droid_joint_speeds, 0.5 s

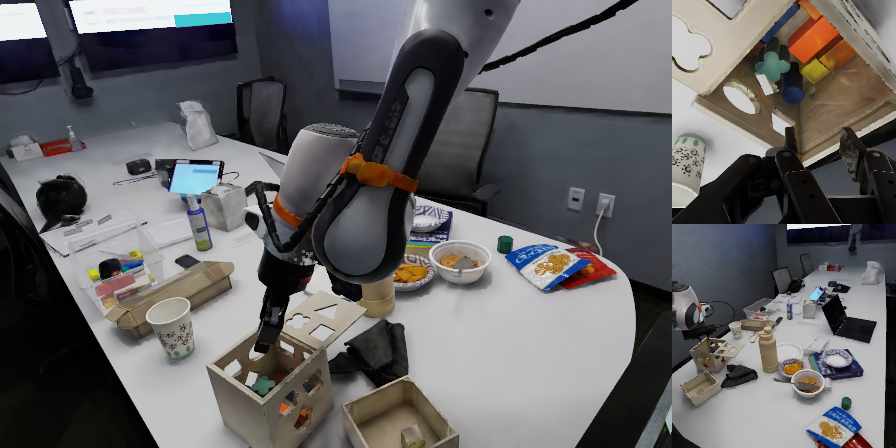R joints 4 26 23 -135 -9 181 -21, 519 313 187, 27 30 -91, -78 62 -2, 37. Camera 37 523 613, 71 -56 -43, -65 -75 -10

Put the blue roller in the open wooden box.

[0.01, 0.05, -0.01, 0.04, -0.01, 0.06, -0.02, 0.58]
